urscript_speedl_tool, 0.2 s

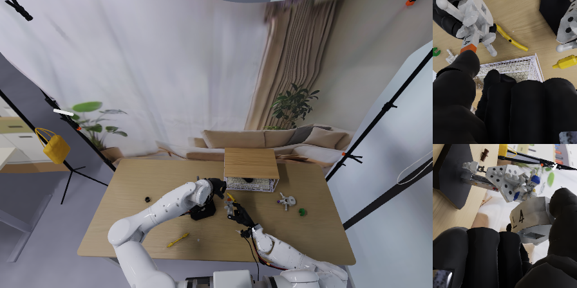R 88 1097 461, -94 -31 13, -3 -32 -95, 57, tips -15 -109 213, 0 -179 208, -20 -127 106, -7 -125 94, 13 -116 90. L 49 965 509, 60 75 -29, 5 33 94, 21, tips -14 138 205, 3 162 198, -19 130 105, -5 128 94, 12 123 87. Camera 1270, 1 74 67, 100 -1 0

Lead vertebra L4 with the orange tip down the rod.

speedl(in_tool([-0.010, -0.003, 0.016, 0.04, -0.10, 0.02]), a=5) # right
rq_move(150) # right
set_thumb([0.000, 0.000, 0.000]) # right
set_index([0.000, 0.000, 0.000]) # right
set_middle([0.000, 0.000, 0.000]) # right
set_ring([0.000, 0.000, 0.000]) # right
set_little([0.000, 0.000, 0.000]) # right
speedl(in_tool([0.000, 0.000, 0.000, 0.00, 0.00, 0.00]), a=5) # left
rq_move(190) # left
set_thumb([0.000, 0.000, 0.000]) # left
set_index([0.000, 0.000, 0.000]) # left
set_middle([0.000, 0.000, 0.000]) # left
set_ring([0.000, 0.000, 0.000]) # left
set_little([0.000, 0.000, 0.000]) # left
